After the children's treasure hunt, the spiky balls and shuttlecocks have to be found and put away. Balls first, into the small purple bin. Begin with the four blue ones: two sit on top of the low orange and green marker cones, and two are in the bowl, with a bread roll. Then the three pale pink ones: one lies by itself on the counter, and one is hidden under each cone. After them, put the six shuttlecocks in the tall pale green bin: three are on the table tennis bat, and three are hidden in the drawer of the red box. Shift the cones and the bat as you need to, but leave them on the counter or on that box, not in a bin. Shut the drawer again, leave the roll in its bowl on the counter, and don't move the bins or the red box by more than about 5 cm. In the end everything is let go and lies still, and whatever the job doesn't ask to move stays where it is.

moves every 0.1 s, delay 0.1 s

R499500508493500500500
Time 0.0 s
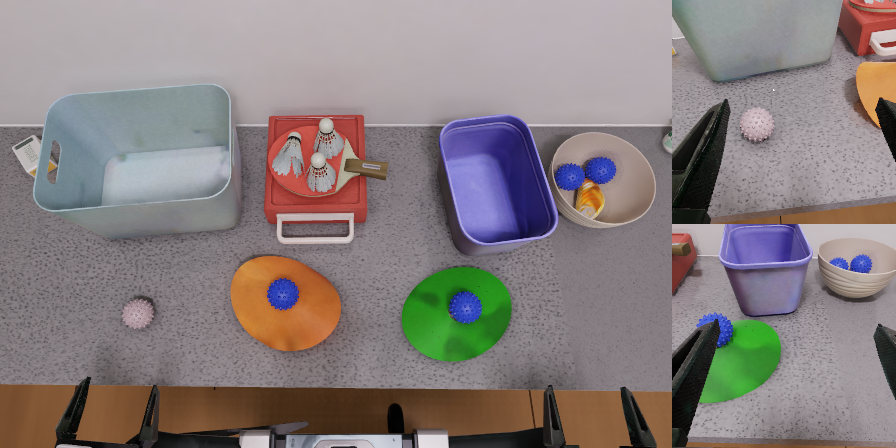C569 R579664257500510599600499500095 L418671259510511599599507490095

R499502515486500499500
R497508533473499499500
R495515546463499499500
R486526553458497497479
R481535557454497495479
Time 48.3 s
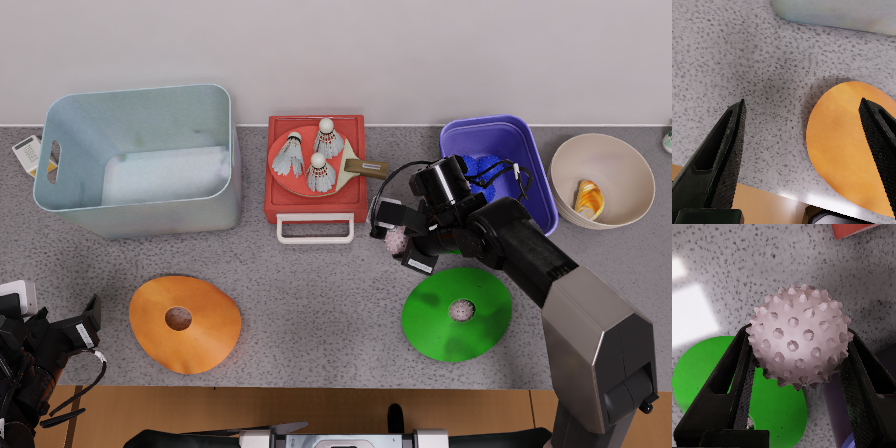C569 R524677316466591523531487594046 L397666286481567572597500526074

R571486536503497495490
R570496536502497494490
R561515533500497494490
R551530531500497495490
R533549526499496495490
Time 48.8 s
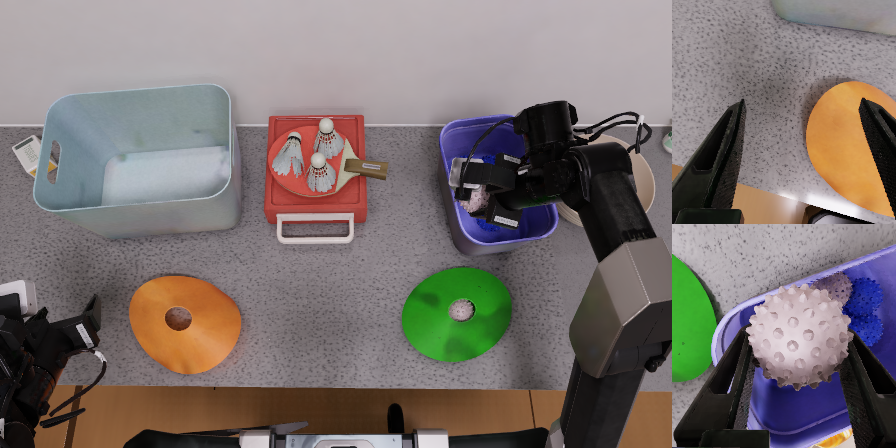C569 R553672332471592527518478596046 L397666286481567572597500526074

R519560522499496495490
R505559514498496495490
R497554509499496496490
R494540505499496497490
R493529501499497498490
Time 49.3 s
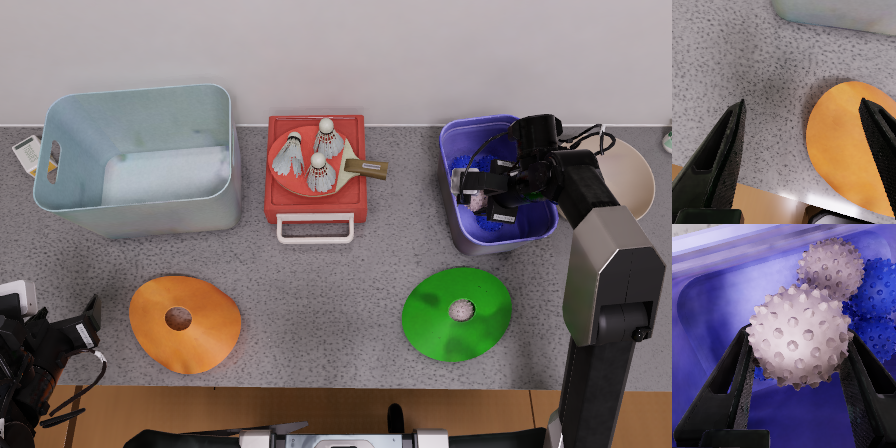C569 R560696341476594526510476596046 L397666286481567572597500526074

R495515501
R498506499
R499502499
hold
hold
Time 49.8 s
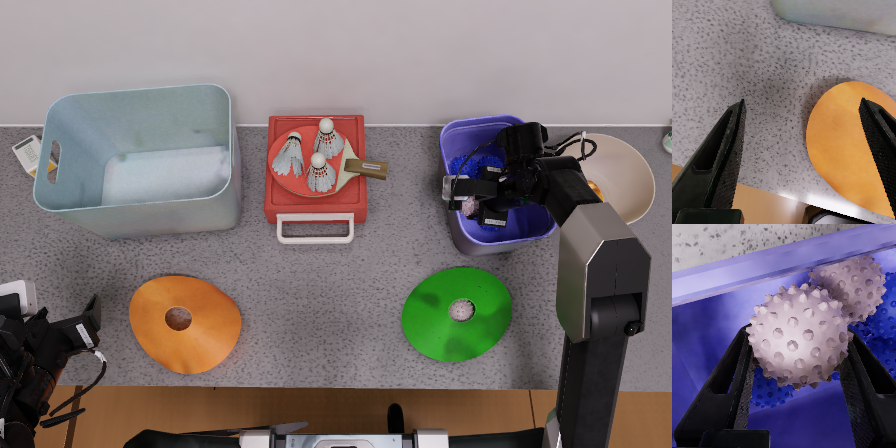C569 R558701342477594526508476597046 L397666286481567572597500526074

R500500499500500500521
R500499499500500500521
R502486499500500500515
R505474499499501500500
R506452491497510502500
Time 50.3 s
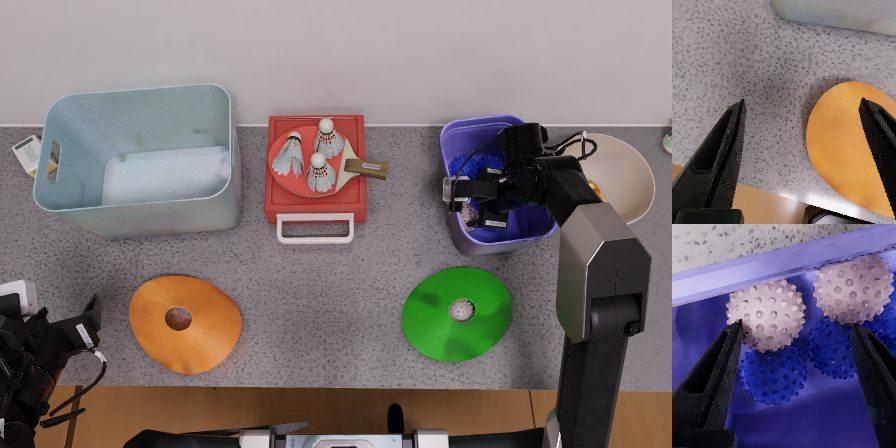C569 R559699341477594523508478597065 L397666286481567572597500526074

R506437481494519503500
R502439467494525503500
R498449459495529503500
R493471442493530502460
R488485434495530501460
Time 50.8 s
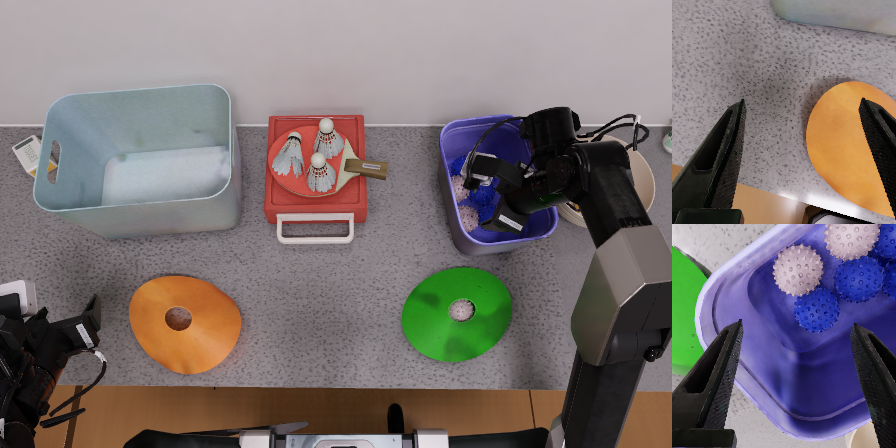C569 R560678328482596520549491587059 L397666286481567572597500526074

R485503429496530500463
R484514429497529501482
R486521438497524501493
R488524449497520501500
R490518465498514501500
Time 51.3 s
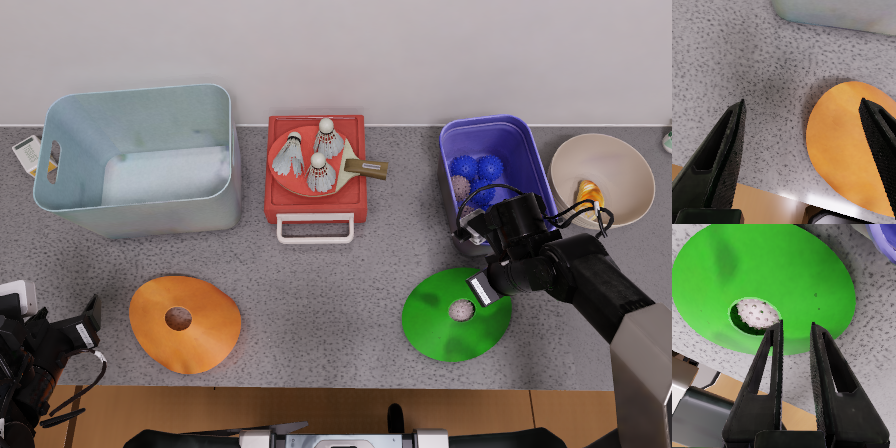C569 R554685298491598517587499549015 L397666286481567572597500526074

R493514474498508501500
R496507488500504500500
R499501495
hold
hold
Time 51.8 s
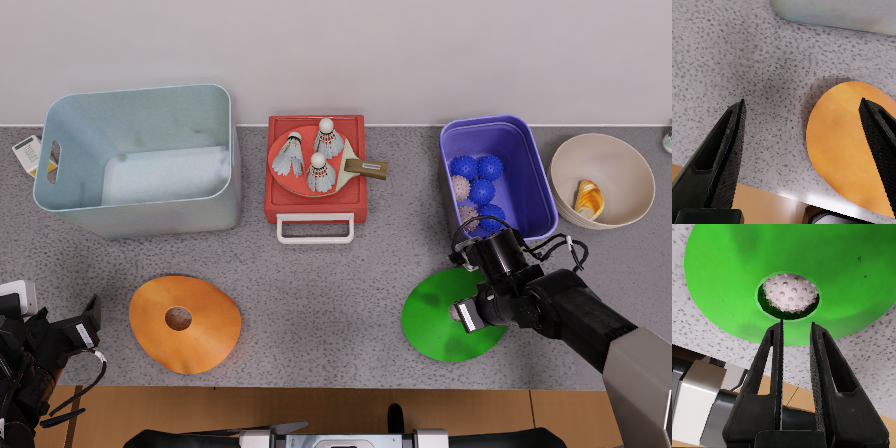C569 R551691290493598516592500538015 L397666286481567572597500526074

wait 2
R498509500500499501500
R497519499
R498527498
R498531498498499499500
R498528500
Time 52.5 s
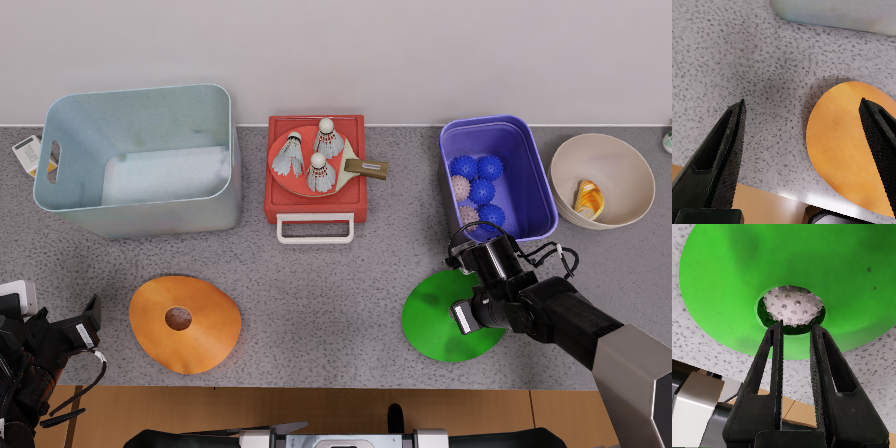C569 R551697290492598518592500539015 L397666286481567572597500526074

R498524500
R499516500498499499539
R500511499499499499540
R500506499499499500526
R500505499499500500522
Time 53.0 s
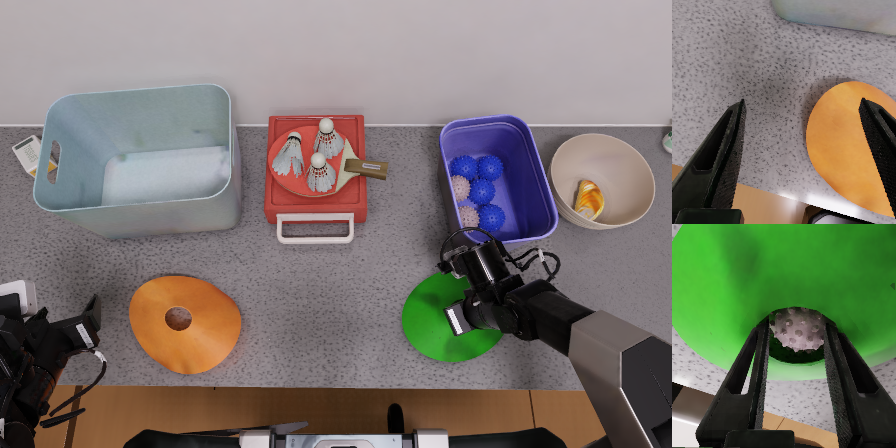C569 R550703291492598517592500539032 L397666286481567572597500526074

R501505499499500500522
R501505499499500500522
R501505499499500499522
R501505499499500499522
R500505499498499500522
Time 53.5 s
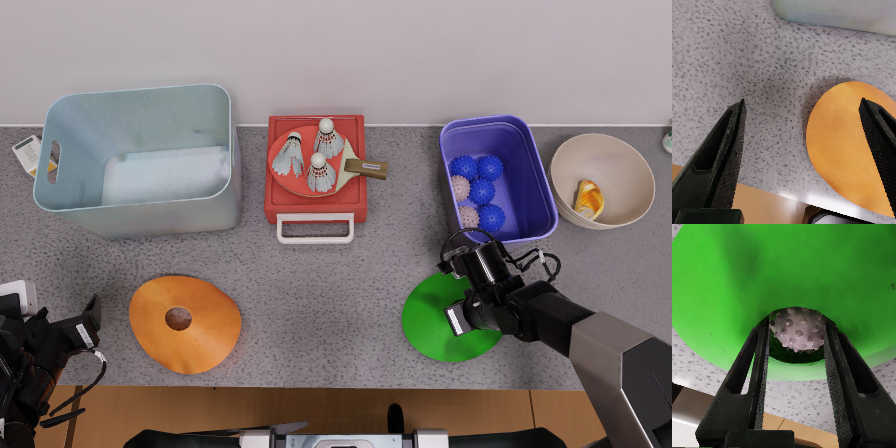C569 R550703291492598518592500539032 L397666286481567572597500526074

R500505499498499500522
R501505499499500499522
R501494499499500499522
R501483499499500499522
R502469498498499499522
R501458502501500501522
R514462504502500501522
R529471504502500501522
